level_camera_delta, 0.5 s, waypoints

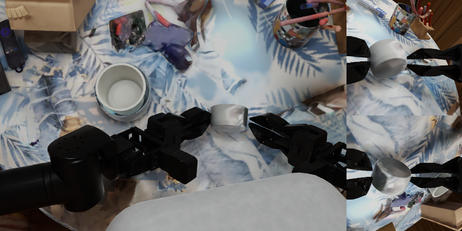R 188 818 167, -65 57 50, 5 -63 78, 11. L 80 816 179, 72 56 41, -5 63 -78, 5. Camera 894, 0 98 22, 100 0 0

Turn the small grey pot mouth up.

R464501507543498499499 L481503502542502496499
